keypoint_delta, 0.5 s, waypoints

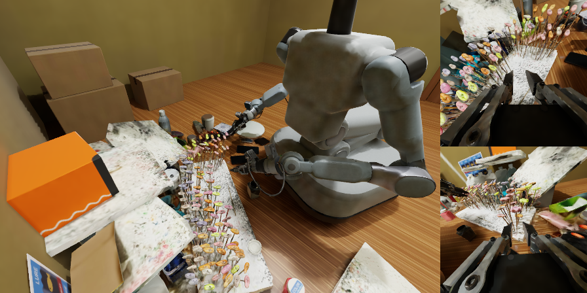R 67 695 1042, -64 34 -69, -69 13 71, 23. L 64 660 678, -72 54 44, 64 26 72, 26. Camera 890, 0 61 79, 100 0 0

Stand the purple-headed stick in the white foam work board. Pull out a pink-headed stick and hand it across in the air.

R500500500497501503503499496 L372532640537504525528501551
